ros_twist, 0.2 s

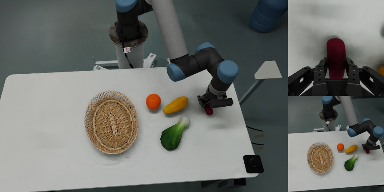R 597 247 32, 0 0 -100, -14 -99 0, 35. Camera 957 -180 985, -45 13 -88, 27 96 0

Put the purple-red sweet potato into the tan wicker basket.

twist: {linear: {x: -0.003, y: -0.027, z: 0.103}, angular: {x: 0.00, y: 0.00, z: 0.00}}
gripper: {position: 0.000}
